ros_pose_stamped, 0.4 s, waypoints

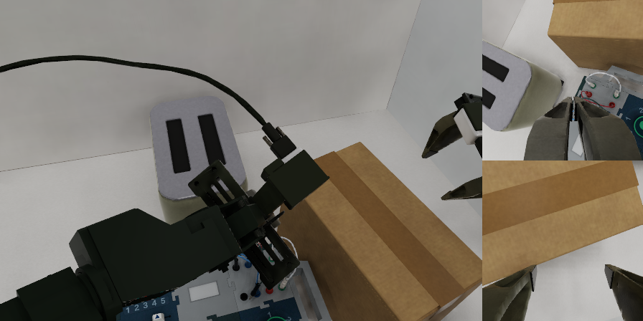R 282 -362 282, 22 37 -90, 98 -8 21, 68. L 262 -66 296, 52 -39 -76, -83 -43 -34, 0. Camera -17 25 747, 64 -15 -75, -23 -97 0
right_pose: {position: {x: 0.2817, y: -0.3622, z: 0.2818}, orientation: {x: -0.703, y: -0.675, z: -0.215, w: 0.059}}
right_gripper: {position: 0.0682}
left_pose: {position: {x: 0.2622, y: -0.0663, z: 0.2960}, orientation: {x: 0.774, y: -0.531, z: 0.345, w: 0.016}}
left_gripper: {position: 0.0000}

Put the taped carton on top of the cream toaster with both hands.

right_pose: {position: {x: 0.2830, y: -0.3909, z: 0.2572}, orientation: {x: -0.544, y: -0.778, z: -0.295, w: 0.104}}
left_pose: {position: {x: 0.2152, y: -0.1462, z: 0.2560}, orientation: {x: 0.716, y: -0.622, z: 0.316, w: -0.026}}
